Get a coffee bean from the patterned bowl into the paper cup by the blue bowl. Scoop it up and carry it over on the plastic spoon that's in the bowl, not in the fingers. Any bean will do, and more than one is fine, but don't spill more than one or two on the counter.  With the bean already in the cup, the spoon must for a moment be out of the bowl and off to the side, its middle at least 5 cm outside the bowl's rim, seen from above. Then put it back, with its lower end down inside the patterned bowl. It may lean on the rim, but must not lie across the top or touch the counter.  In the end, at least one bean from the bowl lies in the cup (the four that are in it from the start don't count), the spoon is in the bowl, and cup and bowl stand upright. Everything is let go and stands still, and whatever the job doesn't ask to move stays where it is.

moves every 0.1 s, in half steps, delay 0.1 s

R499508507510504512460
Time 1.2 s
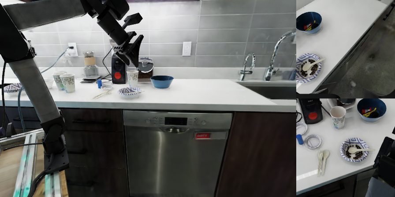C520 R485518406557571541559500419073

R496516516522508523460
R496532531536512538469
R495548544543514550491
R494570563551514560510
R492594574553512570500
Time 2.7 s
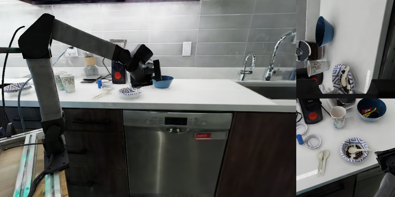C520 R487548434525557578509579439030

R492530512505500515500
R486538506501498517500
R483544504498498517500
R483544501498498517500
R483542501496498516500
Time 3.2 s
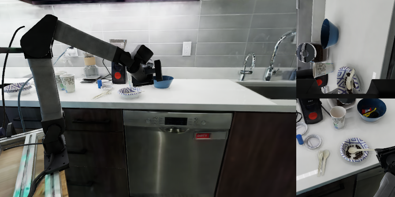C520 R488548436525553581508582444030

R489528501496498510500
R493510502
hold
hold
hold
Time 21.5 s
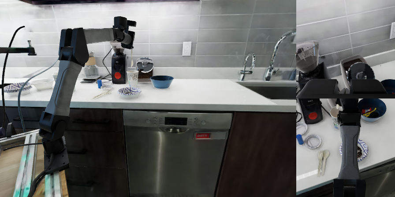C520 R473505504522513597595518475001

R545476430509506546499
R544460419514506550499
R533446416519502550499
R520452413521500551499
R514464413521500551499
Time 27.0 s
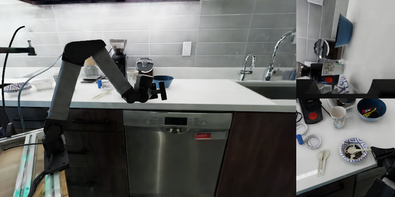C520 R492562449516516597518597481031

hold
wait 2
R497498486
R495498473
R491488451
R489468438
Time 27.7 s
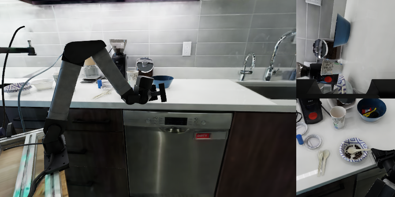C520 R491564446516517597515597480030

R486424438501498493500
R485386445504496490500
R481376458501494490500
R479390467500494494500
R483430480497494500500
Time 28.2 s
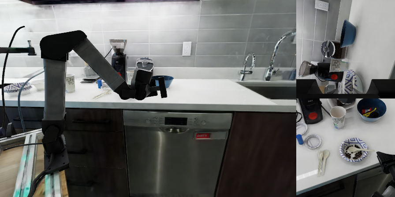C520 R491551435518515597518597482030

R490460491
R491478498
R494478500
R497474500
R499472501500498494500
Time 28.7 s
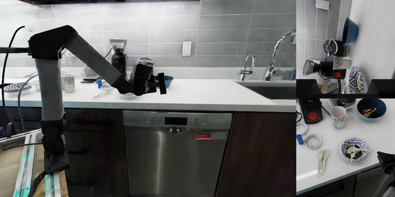C520 R489548433516517597514597481030

R499472501501498493500
R499474501501498493500
R499484501
R499496501
R499504501
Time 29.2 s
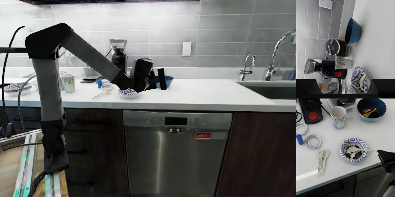C520 R489544433516516597518597481030

R499504501
hold
hold
hold
hold
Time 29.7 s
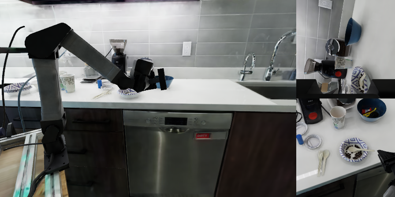C520 R489544433516516597518597481030

hold
hold
hold
hold
hold
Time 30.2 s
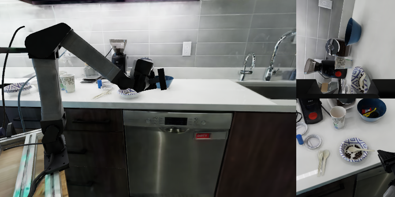C520 R489544433516516597518597481030

hold
hold
hold
hold
hold
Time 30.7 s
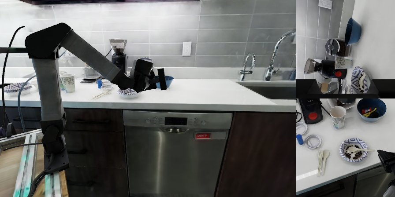C520 R489544433516516597518597481030

done
